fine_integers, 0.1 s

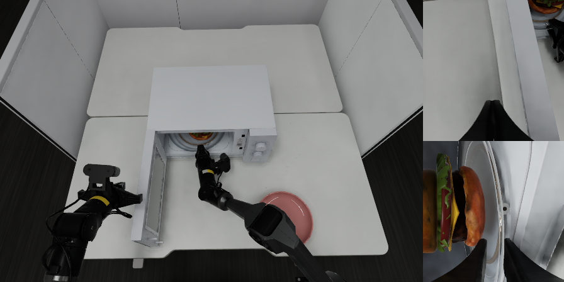R 509 65 64, 93 17 -33, -32 -6 -95, 15. L 290 281 290, 61 -7 -79, -10 -99 1, 0. Camera 58 17 995, 46 1 -89, -2 -100 -2
50909,6481,6431,-15474,12954,-9250,1505,28964,28100,28954,29282,-1504,10121,0

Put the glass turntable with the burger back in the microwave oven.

49806,6213,3665,-16165,13295,-8851,1595,28960,28073,28983,29280,-1507,10120,0
